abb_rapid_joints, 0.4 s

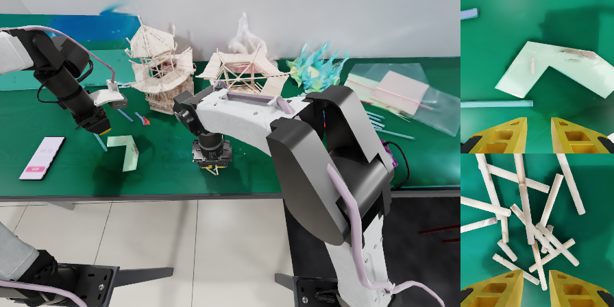R joints 44 128 100 -59 0 40, 312 -4 29, 2 3 -100, 7 -100 -3, 18. L joints 2 116 96 -70 0 49, 387 325 99, 0 1 -100, -72 -69 -1, 17. Camera 60 -78 528, 50 5 -86, 5 -100 -3
T_ROB_R: MoveAbsJ [44.4,128.5,99.7,-59.2,0.2,40.5], vmax, fine, tool0;
T_ROB_R: g_MoveTo 18.0;
T_ROB_L: MoveAbsJ [2.0,116.0,96.5,-70.4,0.2,48.6], vmax, fine, tool0;
T_ROB_L: g_MoveTo 17.4;

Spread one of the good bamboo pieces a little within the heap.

T_ROB_R: MoveAbsJ [44.4,130.1,99.1,-58.8,0.5,40.5], vmax, fine, tool0;
T_ROB_R: g_MoveTo 17.3;
T_ROB_L: g_MoveTo 17.7;
